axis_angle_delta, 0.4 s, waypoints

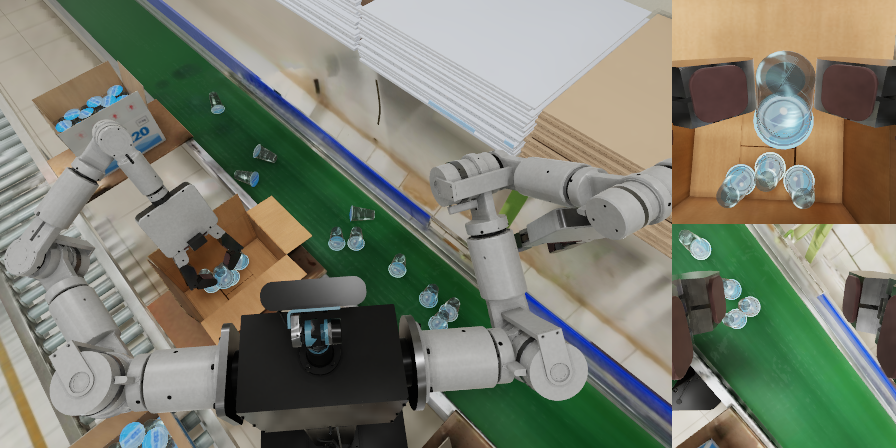R 260 -511 439, 30 -1 -95, -3 -100 0, 101. L 313 265 286, -32 -34 -88, -63 77 -6, 10. Camera -196 -26 1313, 54 -2 -84, -7 -100 -2

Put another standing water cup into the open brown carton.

right position: 0.0 0.0 0.0; rotation: 0.58 0.00 -0.81 0.1
left position: 2.3 3.5 -17.8; rotation: 0.79 -0.52 -0.32 3.2; gripper: 0.0
